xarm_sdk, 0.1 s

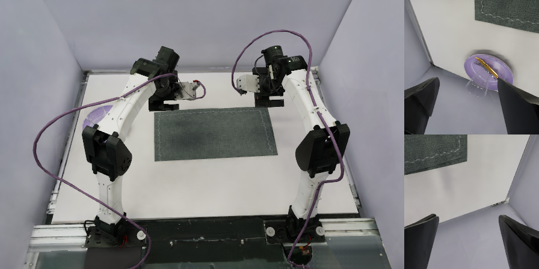R 457 -252 214, 41 3 -91, 91 3 41, 81. L 439 175 217, 42 3 -91, -91 -4 -42, 81. Camera -170 23 967, 51 -2 -86, -2 -100 1
right.set_servo_cartesian([457.2, -252.5, 213.6, 155.8, -0.8, 92.2])
right.set_gripper_position(755)
left.set_servo_cartesian([439.3, 174.5, 217.1, -155.3, 0.6, -87.3])
left.set_gripper_position(756)

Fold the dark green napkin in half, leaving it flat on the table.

right.set_servo_cartesian([455.0, -250.6, 222.6, 153.9, -0.7, 92.2])
right.set_gripper_position(762)
left.set_gripper_position(762)
